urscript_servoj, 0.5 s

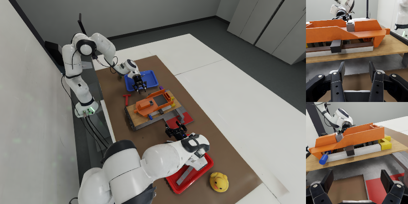R joints -14 22 11 -120 80 100 -130, 554 -184 124, 1 98 -18, 98 -5 -20, 88. L joints 15 16 -15 -129 -73 97 148, 486 207 106, -8 -97 -22, -99 9 -6, 50. Camera 245 -528 951, 26 55 -79, 90 -43 0
servoj([-0.2395, 0.3888, 0.1900, -2.0892, 1.3947, 1.7506, -2.2742]) # right
rq_move(0) # right
servoj([0.2703, 0.2825, -0.2680, -2.2438, -1.2689, 1.6980, 2.5858]) # left
rq_move(111) # left

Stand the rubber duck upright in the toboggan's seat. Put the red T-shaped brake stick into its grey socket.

servoj([-0.2453, 0.2974, 0.1058, -2.0512, 1.1771, 1.8094, -1.9353]) # right
servoj([0.2608, 0.0002, -0.2641, -2.4454, -1.0682, 1.8118, 2.5168]) # left
